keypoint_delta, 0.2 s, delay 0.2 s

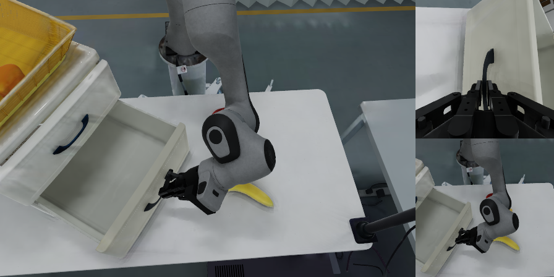R -113 742 224, -77 63 -7, -62 -72 32, 8. Camera 862, 0 88 47, 100 -1 0

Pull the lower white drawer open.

R502519493509512497490489507
